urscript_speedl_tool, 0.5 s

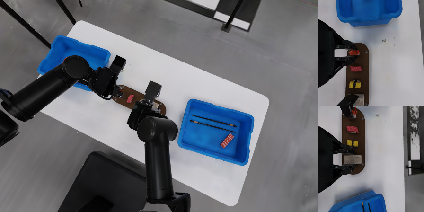R -38 770 175, 15 94 31, 90 0 -43, 35. L -214 770 249, -2 99 12, 90 7 -43, 22. Camera 820, -1 97 24, 100 1 0

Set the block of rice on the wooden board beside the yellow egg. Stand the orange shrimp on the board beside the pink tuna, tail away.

speedl(in_tool([0.001, 0.001, 0.000, 0.00, 0.00, 0.00]), a=5) # right
rq_move(195) # right
speedl(in_tool([0.001, 0.000, 0.000, 0.00, 0.00, 0.00]), a=5) # left
rq_move(226) # left
